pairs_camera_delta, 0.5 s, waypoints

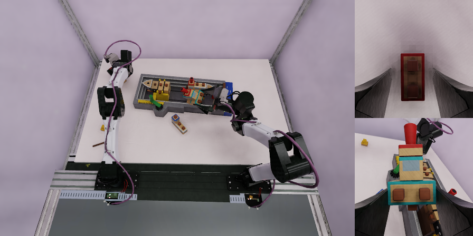R 93 -89 846, -94 -32 9, 33 -94 9, 63. L -355 -249 1186, -58 -10 81, 63 -68 37, 61. Camera 935, -2 -48 -88

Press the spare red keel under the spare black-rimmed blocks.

R: position x=+0 y=+0 z=+0 rotation rx=-0.1 ry=+0.0 rz=+0.0 grip=-41 | L: position x=+1 y=-2 z=-2 rotation rx=+0.4 ry=+0.2 rz=+0.1 grip=+1
